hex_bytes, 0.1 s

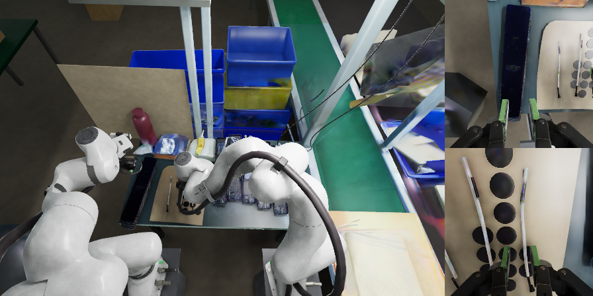R -144 1173 488, 0 100 0, 100 0 -6, 26. L -408 946 498, 0 98 17, 100 0 -4, 26. Camera 1197, 1 84 54, 100 -1 0

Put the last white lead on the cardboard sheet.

8028026ED800800800B1C800800800800800800B0C
